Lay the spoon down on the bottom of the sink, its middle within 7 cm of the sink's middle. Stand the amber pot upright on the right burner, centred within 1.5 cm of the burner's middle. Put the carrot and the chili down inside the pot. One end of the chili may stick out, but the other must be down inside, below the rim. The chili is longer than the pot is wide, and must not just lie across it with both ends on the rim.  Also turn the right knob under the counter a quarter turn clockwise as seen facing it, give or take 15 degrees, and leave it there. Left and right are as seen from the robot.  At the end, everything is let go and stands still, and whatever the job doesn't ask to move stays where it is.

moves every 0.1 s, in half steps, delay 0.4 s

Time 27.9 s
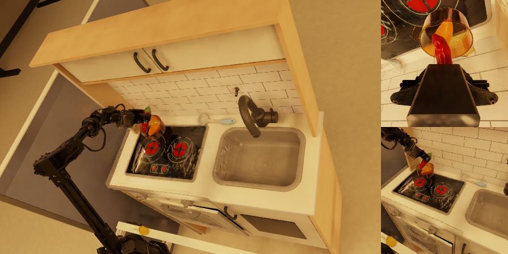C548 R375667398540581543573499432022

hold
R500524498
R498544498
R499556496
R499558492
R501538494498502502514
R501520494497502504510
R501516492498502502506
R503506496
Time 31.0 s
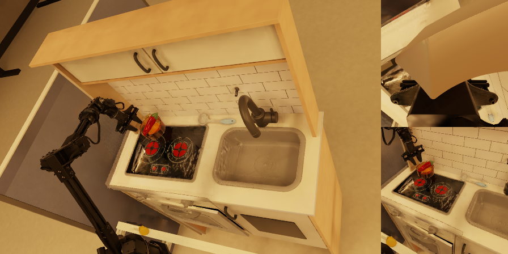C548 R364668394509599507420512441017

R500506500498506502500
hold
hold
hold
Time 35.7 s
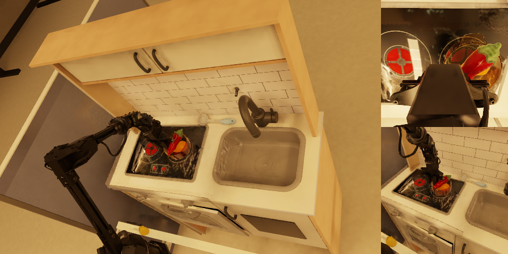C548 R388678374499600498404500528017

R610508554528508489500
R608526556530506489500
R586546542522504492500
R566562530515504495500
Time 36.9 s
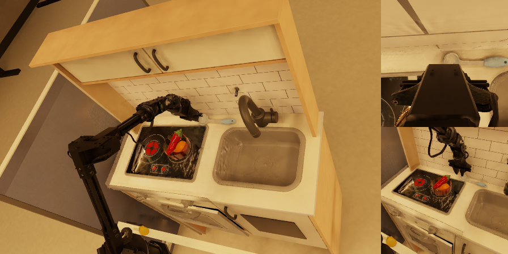C548 R415677392510596528406500533017

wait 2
R505512507
R508520514500498498500
R508528512
R504528511
R503516507502500500482
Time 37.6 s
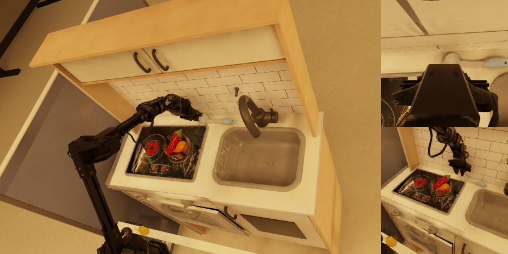C548 R415678392510596528406500533017

R502506502500498500482
R502498502500500500493
R502500498498500500493
R500498500500500500493
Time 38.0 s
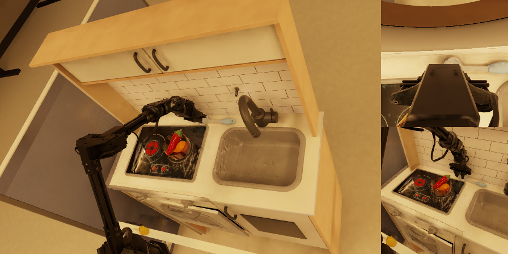C548 R416683394510596528405500533012

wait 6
R499482492
R502464480
R518458467
R533462453
R536476456
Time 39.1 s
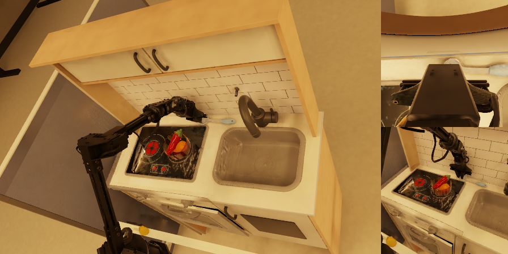C548 R416683394510595528405500532007

R532484467
R515494482
R502498490
R497500495
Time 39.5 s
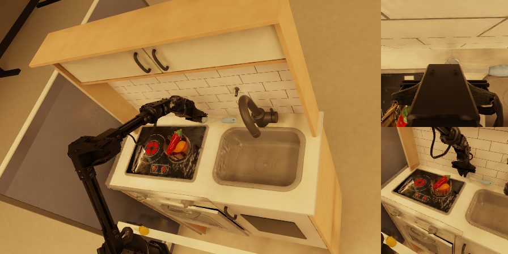C548 R420676388511595529405502531007

R496502497
R496500497
R496500497
hold
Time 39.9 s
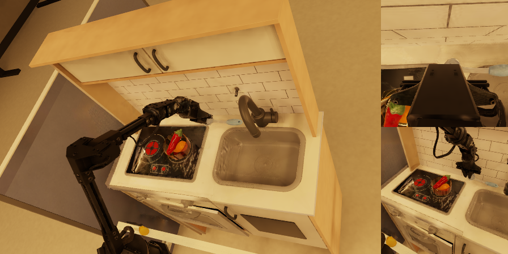C548 R424675385511595529405502532007

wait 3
R511502486500504502493
R527502474498510502493
R554504449498518500493
R574508428498526500493
R585512409498532502493
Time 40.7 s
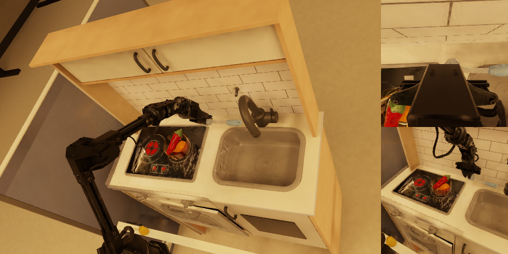C548 R423675385511595529405501532007

R592514407498532500493
R585542411498532500493
R575568418498530502493
R550588448497518504493
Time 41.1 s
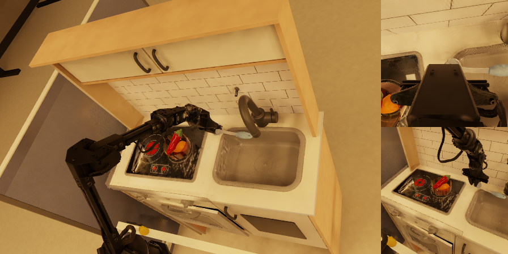C548 R435677371512596523411501545007

R529602477498510502493
R513582496
R504560501
R504528503500500500514
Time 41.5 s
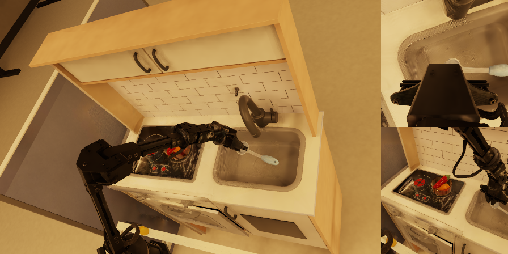C548 R448684358516596521419501559007

R505508505500500498513
R503502505500500498510
R504502503
R504502503
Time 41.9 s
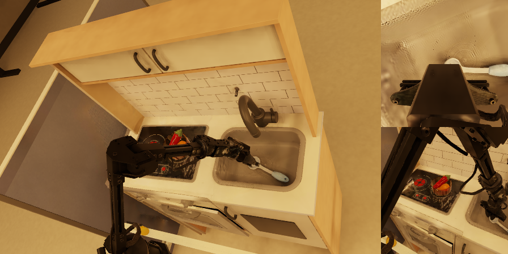C548 R449699355515597518421500561009

R504502503
hold
hold
hold
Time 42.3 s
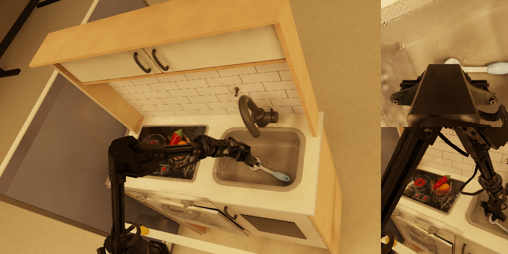C548 R450699355515597518421500561019

hold
R498478498505502495500
R497454495510500490500
R493414493515494482500
R493384493518488477500
R462392465509476483500
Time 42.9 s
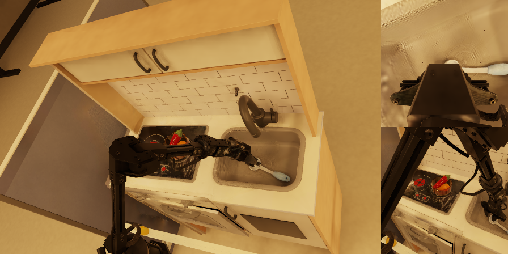C548 R450699356516597519421501562019

R430416439499468492500
R404444420492466499505
R399456417492464501505
R393468418493462503500
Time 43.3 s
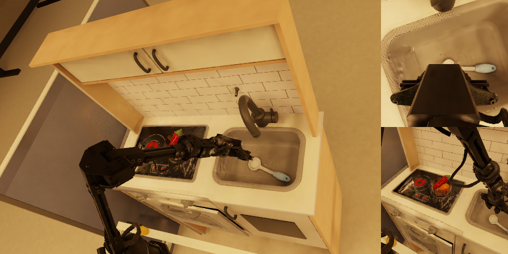C548 R447680353526592530416506554019

R388472419498464502500
R382488432502464502500
R378502446504462503500
R385520461506468491507
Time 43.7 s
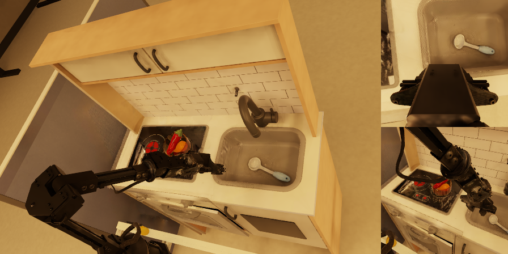C548 R430672340520593531406509534023

R395528473508476477507
R412546482496476479509
R425562489482474485506
R443572500473478471509
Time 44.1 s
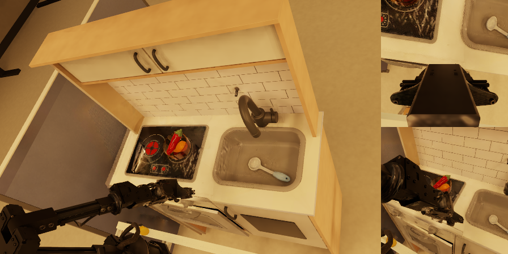C548 R405672327512592537401509511026

R460572505467486456506
R472564507476502439508
R472558507488510431505
R475548502494516440506
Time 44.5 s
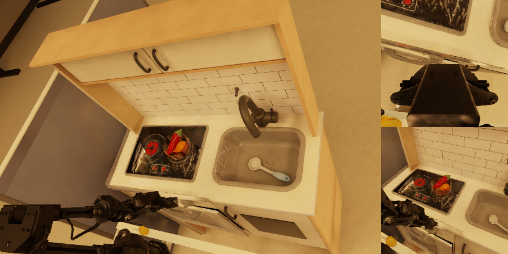C548 R394680325523591535403522506036

R477540502500524453500
R501534506502514476500
R520534512499498494500
R522520504
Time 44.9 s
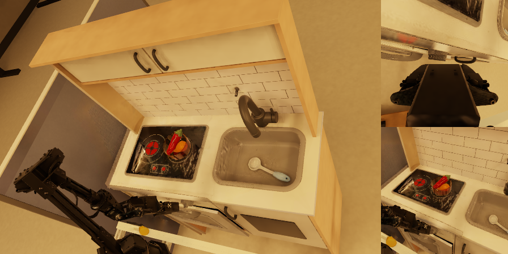C548 R390691327560577520420559512045

R510506500
hold
hold
hold
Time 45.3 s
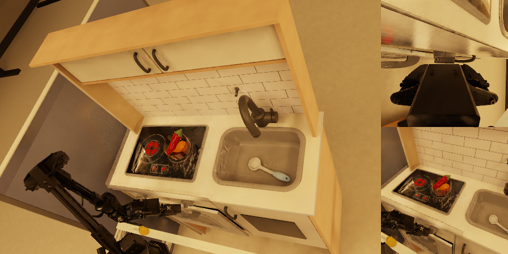C548 R390698328573567515431571518048

R507508505
R515518507
R520522503
R522520500
R514512502498502498460
R506506499498502498460
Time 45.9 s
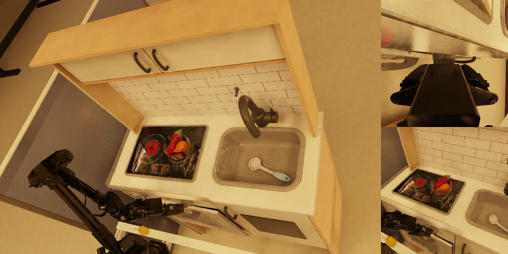C548 R391699329573567515431570518048

R500502500500502500463
R500502500500500500462
R500502500500500500462
R500504500507498516490
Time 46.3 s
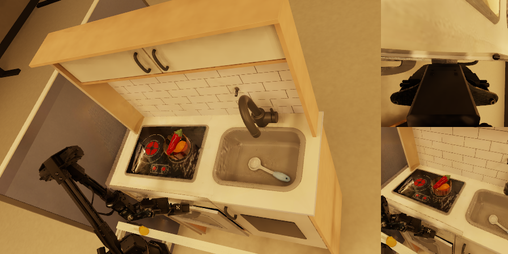C548 R394702329573566515432571518038

R500504500515496531490
R500502502520496548490
R500502500520498556490
R500502498521500563490
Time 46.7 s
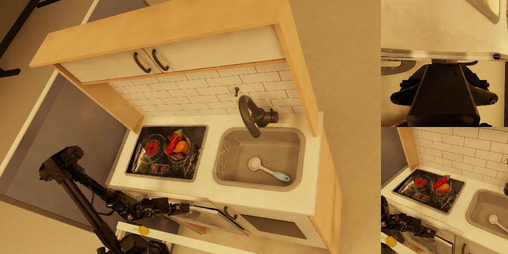C548 R394702329573567516431570519038

R500502500523500567490
R498500500522502573490
R502500498523506579490
R502498500520504581490
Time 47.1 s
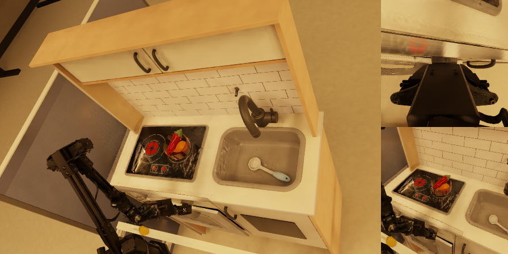C548 R394702329546584530412540525038

R502498500520504585490
R502498500518502584490
R502496500516500584490
R504496501513496575490
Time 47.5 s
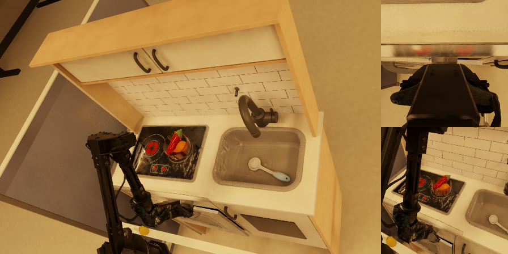C548 R394703329500590544405487527038

R503498496511494565490
R504502499506496536490
R504502501503500509490
hold
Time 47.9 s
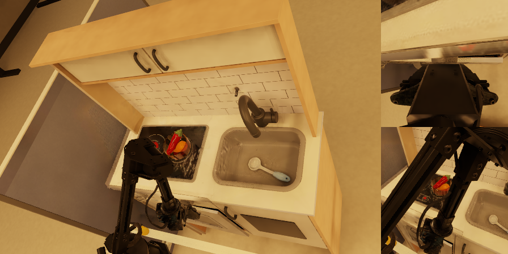C548 R393702329465579550418448525038

hold
R500502500500498498514
R500502500500498498511
R500500500500498498510
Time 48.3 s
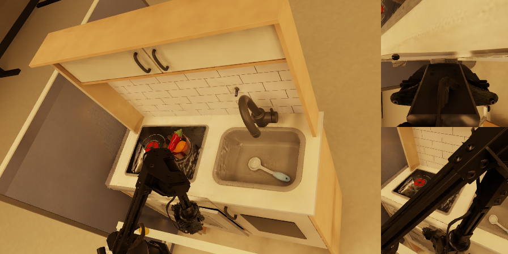C548 R393702329447567553432430521038

hold
hold
hold
hold
R507484485
